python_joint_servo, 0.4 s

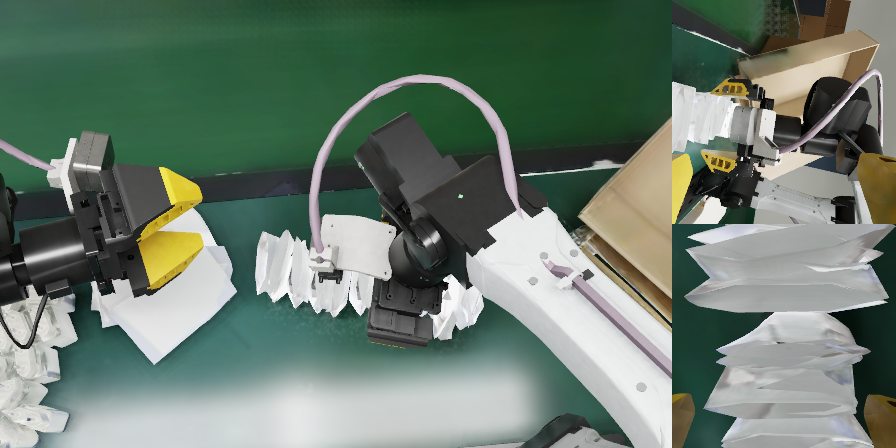R joints 28 82 59 -62 -11 -48, 209 -62 101, -1 22 -98, 97 -22 -5, 86. L joints 19 83 60 -82 77 9, 251 123 230, 26 -94 -22, 16 -18 97, 85. Camera 59 9 804, 30 -3 -95, -9 -100 0
right.servo_j([0.491, 1.423, 1.027, -1.079, -0.185, -0.842])
right.gripper.move(0.086)
left.servo_j([0.324, 1.451, 1.053, -1.426, 1.352, 0.153])
left.gripper.move(0.085)

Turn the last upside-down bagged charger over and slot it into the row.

right.servo_j([0.087, 1.351, 1.133, -1.082, -0.338, -1.002])
left.servo_j([0.013, 1.490, 1.112, -1.269, 1.164, 0.339])
left.gripper.move(0.086)
